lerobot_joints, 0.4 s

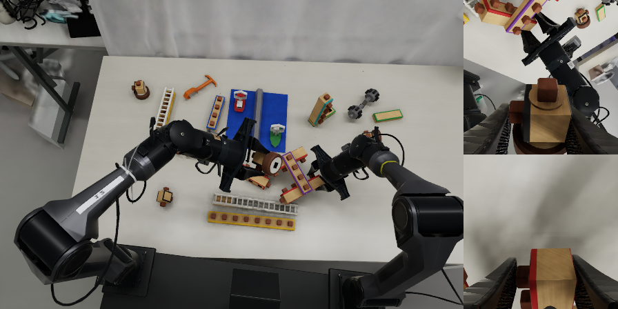R joints 8 107 -55 25 48 45, 294 -196 57, -5 30 -95, -82 -56 -13, 43. L joints -33 84 -64 -55 49 -65, 239 -15 282, 11 -80 -59, 84 -25 49, 43. Camera -38 35 950, 39 3 -92, 11 -99 2
{"right_j1.pos": 7.6, "right_j2.pos": 106.7, "right_j3.pos": -55.4, "right_j4.pos": 24.6, "right_j5.pos": 47.8, "right_j6.pos": 44.7, "right_grip.pos": 43, "left_j1.pos": -32.7, "left_j2.pos": 83.9, "left_j3.pos": -63.5, "left_j4.pos": -55.4, "left_j5.pos": 48.5, "left_j6.pos": -64.7, "left_grip.pos": 43}

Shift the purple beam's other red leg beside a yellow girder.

{"right_j1.pos": 7.4, "right_j2.pos": 97.6, "right_j3.pos": -48.8, "right_j4.pos": 34.8, "right_j5.pos": 46.5, "right_j6.pos": 18.9, "right_grip.pos": 0, "left_j1.pos": -26.6, "left_j2.pos": 88.6, "left_j3.pos": -53.8, "left_j4.pos": -75.9, "left_j5.pos": 56.8, "left_j6.pos": -52.1, "left_grip.pos": 0}
